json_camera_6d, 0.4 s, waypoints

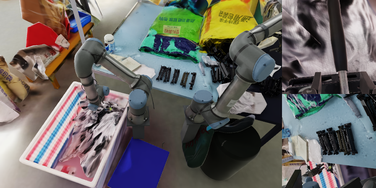R 774 -305 1199, -65 12 75, 52 79 32, 88. L -368 94 1780, 13 52 85, 72 -64 28, 46. Camera 1968, 0 -62 -79
{"right": {"position": [0.774, -0.305, 1.199], "rotation": [0.553, -0.598, 0.579, 0.519, 0.792, 0.322], "gripper": 0.088}, "left": {"position": [-0.368, 0.094, 1.780], "rotation": [-0.687, -0.568, 0.453, 0.715, -0.640, 0.281], "gripper": 0.046}}

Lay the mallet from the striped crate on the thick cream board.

{"right": {"position": [0.774, -0.305, 1.199], "rotation": [0.553, -0.598, 0.580, 0.519, 0.792, 0.322], "gripper": 0.088}, "left": {"position": [-0.367, 0.088, 1.784], "rotation": [-0.759, -0.505, 0.410, 0.642, -0.684, 0.346], "gripper": 0.046}}
